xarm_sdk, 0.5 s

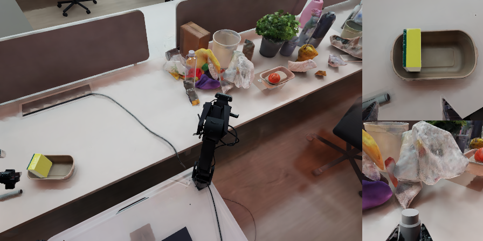R 266 -586 123, 63 -77 -10, -77 -64 0, 17. L 281 319 194, 53 -25 -81, -44 -90 -1, 56. Camera -202 -86 862, 51 -28 -82, -46 -89 1
right.set_servo_cartesian([265.9, -585.6, 122.8, -179.0, -84.2, -51.4])
right.set_gripper_position(162)
left.set_servo_cartesian([281.1, 319.4, 194.2, -179.5, -35.6, -26.1])
left.set_gripper_position(538)

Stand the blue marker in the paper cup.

right.set_servo_cartesian([264.7, -585.2, 122.6, -179.5, -84.3, -51.4])
right.set_gripper_position(633)
left.set_gripper_position(542)
